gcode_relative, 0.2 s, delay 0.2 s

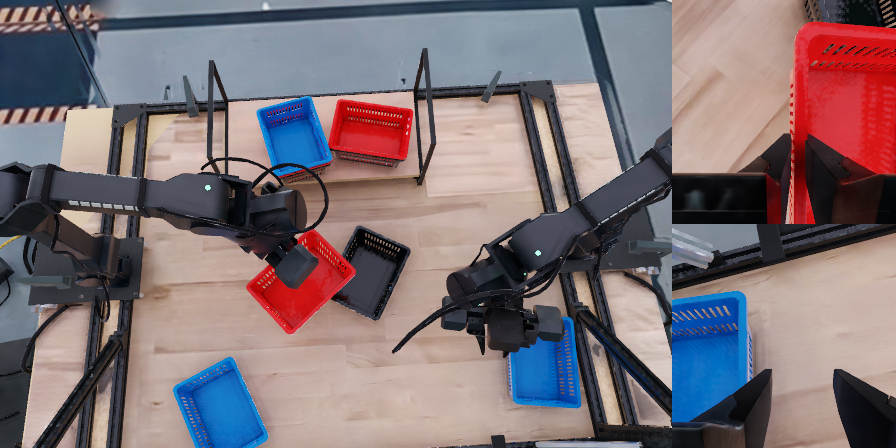R -200 -240 102, -62 1 -78, 20 97 -14, 30. L -16 103 146, 2 -35 -94, -74 -63 22, 5. Camera -281 26 966, 35 -1 -94, -6 -100 -1

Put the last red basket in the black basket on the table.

T1 G91 G1 X-5.8 Y-7.3 Z0.4 A-0.6 B0.7 C0.6 S31.2
T2 G91 G1 X7.7 Y-34.6 Z-4.6 A0.3 B0.7 C6.3 S0.0
